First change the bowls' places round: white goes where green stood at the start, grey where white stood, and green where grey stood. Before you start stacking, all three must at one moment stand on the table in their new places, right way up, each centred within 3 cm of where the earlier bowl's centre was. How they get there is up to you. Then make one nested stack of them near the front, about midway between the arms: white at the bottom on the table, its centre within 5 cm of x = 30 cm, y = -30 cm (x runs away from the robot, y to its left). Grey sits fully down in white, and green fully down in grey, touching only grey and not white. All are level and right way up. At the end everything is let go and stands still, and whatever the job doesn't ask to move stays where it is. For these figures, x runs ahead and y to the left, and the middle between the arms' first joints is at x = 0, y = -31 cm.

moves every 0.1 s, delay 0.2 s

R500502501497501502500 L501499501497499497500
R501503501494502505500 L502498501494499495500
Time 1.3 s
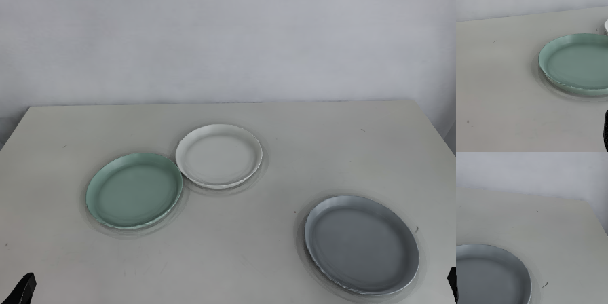C545 R572587294497521598600493505094 L426592295501529596600508497094

R501506502489503508500 L503496503490498491500
R502507503485504510500 L505490505489497487500
R502505503483506512493 L507481509489496484493
R502505504483506513493 L508476512489495483493
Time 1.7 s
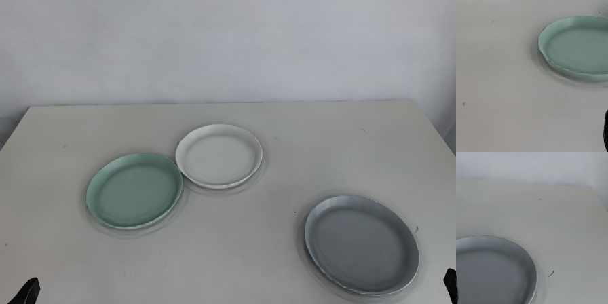C545 R571589294496528596600499504094 L426596295500539592600503498094

R502506504483507514488 L509477514488495483487
R501506504483507514491 L509479516488494483490
R500506504482507515486 L509481518488494483486
R499506505482508515490 L509483520488494483490
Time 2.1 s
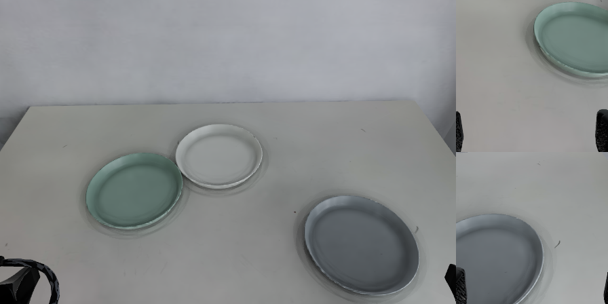C545 R572592295497545589599514497082 L427594297502554584599487506082

R498507505483508515487 L510484522488493483486
R498508505483508515491 L511485524488494484491
R497508505483508515487 L511487526488494484487
R497507505482508515491 L511489526488493483490
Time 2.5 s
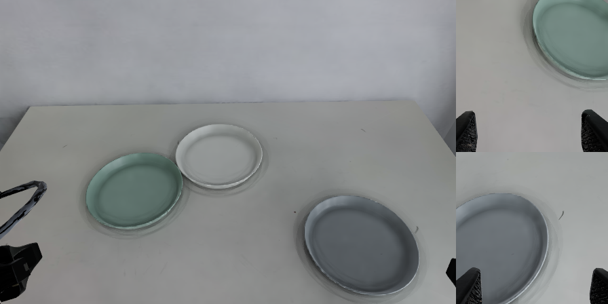C545 R571595296495560580595527485064 L429593302505567574595473518064

R496507505482508516487 L511491527488492483486
R495508505482508516491 L512493528488492483491
R494509505483508516487 L512495529487492483487
R493509505483508516491 L512497530487492483490
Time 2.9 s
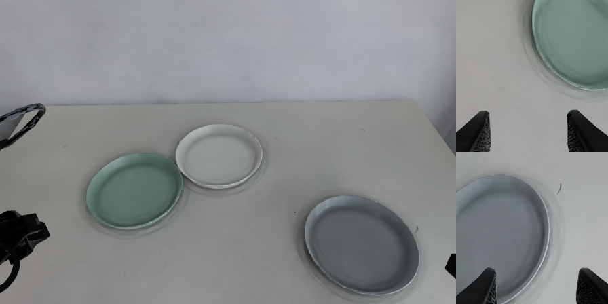C545 R570597297491573568588538471048 L431593309510577563588463531047

R492508505482509516489 L512498530488492483489
R491508504482509517493 L512500530488491482493
R491508504483508517500 L512500528489492483500
R491507502485507515500 L513499525490493484500
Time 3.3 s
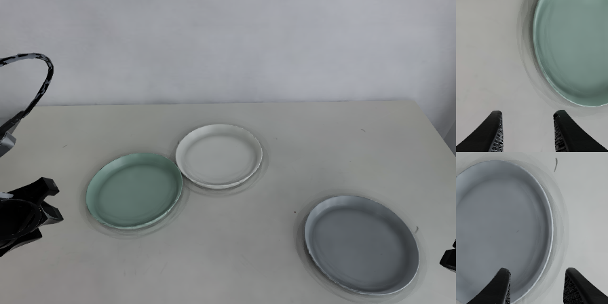C545 R569600300485581556578545455033 L432598318516585550577458547033

R492505501487505513500 L513496520492495487500
R492504499489504511500 L512494516494496488500
R492503498490503510500 L512492513496497490500
R491503497491502509500 L512490511497497490500
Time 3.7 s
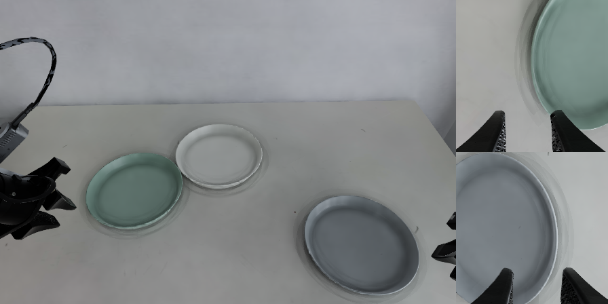C545 R568602302479586547567547443031 L433603325521589540567457560031

R491502497492502509500 L512489510497498491500
R492501495493501507500 L512486507499499492500
R492500495493500507500 L512486506499500492500
R492500495493500507500 L512486506499500492500
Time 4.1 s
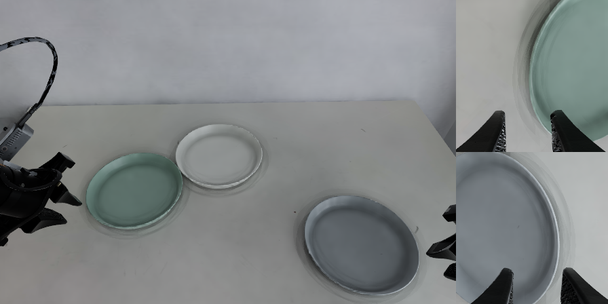C545 R568604304476587542562547437031 L433606328524590537562457566031

R491501495493501508500 L513487508498499492500
R491500494494500507500 L513485506499500492500
R491499493495500506500 L513483504500501493500
R492498492496499506500 L513482502501502494500
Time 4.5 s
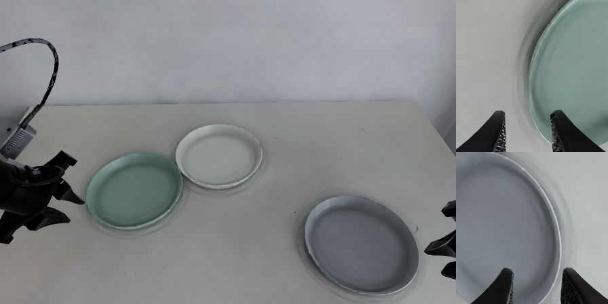C545 R568605305474588540559547434031 L433608330525590534559458569031

R492498492496499505500 L512481502502502495500
R492499492496498505500 L512481501502502495500
R493499493497497504500 L512481501502502495500
R495499495498498502500 L511483500501502495500
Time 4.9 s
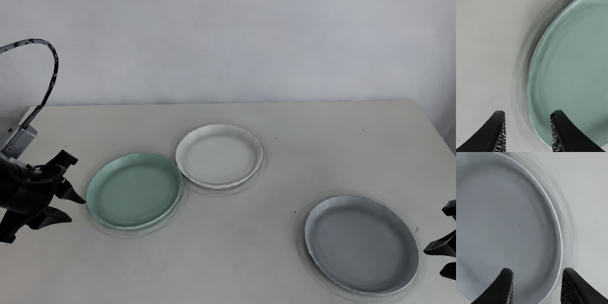C545 R567605304473588539557547433031 L434608331526590534558457570031

R497499497 L508487499501502497500
R498500499 L505492499
L502497499
hold
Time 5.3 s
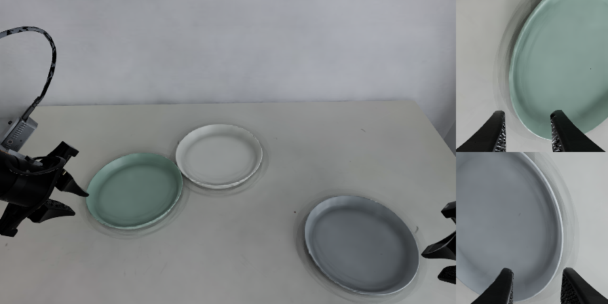C545 R566605303470588537557547433031 L436604331530589534557455568031

hold
hold
hold
hold
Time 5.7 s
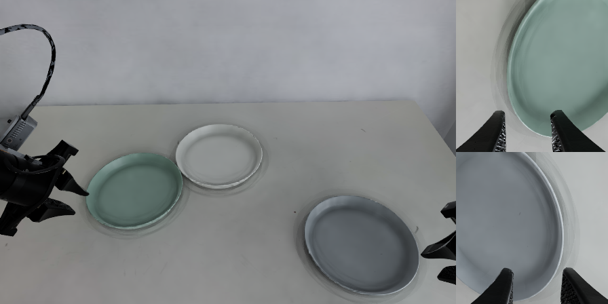C545 R566605303470588536556547432031 L436604331530589534557454568031

hold
R502506498 L499506499
R504512496 L498513498
R505520495 L498521498
R505525495 L497528499
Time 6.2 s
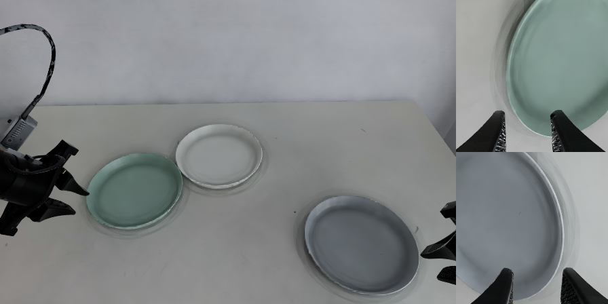C545 R565605303470588536556547432031 L436603331530589535557454568031

R503527498 L498530501
R501526500 L499530503
R499524502 L501527504
R498522503 L503525504
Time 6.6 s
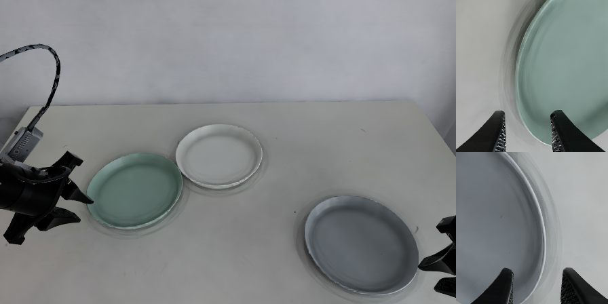C545 R566611302470588536558547433031 L437609331531588535557453567031

R496520503499500501495 L505523503499500500495
R496518503499500501495 L505521502498501500495
R496513500 L503516500
R496511500499500500495 L503514499498501501494
